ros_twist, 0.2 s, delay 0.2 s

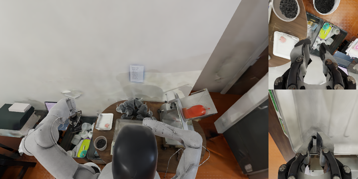R 382 -70 140, -1 12 -99, 100 0 -1, 7. L 349 460 297, -24 -12 -96, -46 89 0, 18. Camera -42 -8 1214, 69 4 -72, 8 -100 2

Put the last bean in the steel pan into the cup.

right_twist: {linear: {x: 0.006, y: 0.034, z: 0.002}, angular: {x: 0.04, y: -0.02, z: -0.05}}
right_gripper: {position: 0.000}
left_twist: {linear: {x: 0.000, y: 0.000, z: 0.000}, angular: {x: 0.00, y: 0.00, z: 0.00}}
left_gripper: {position: 0.019}
